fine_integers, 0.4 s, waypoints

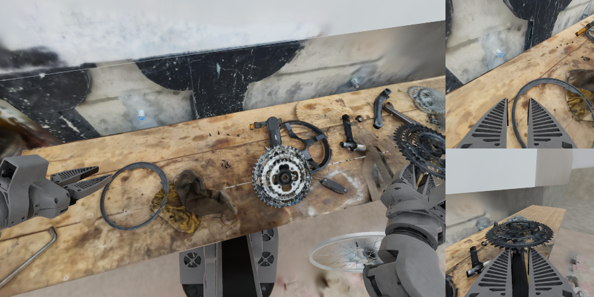R 383 -450 145, 65 -68 -34, -72 -70 0, 33. L 406 381 82, 59 -31 -74, -46 -89 1, 40. Camera 211 56 608, 46 -3 -89, -2 -100 2
38281,-45027,14462,20755,-8773,14602,3312,40645,38075,8230,27027,-6578,10324,4015

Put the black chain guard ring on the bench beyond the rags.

38281,-45027,14461,20744,-8769,14598,0,40852,39806,8307,26999,-6766,10336,4158
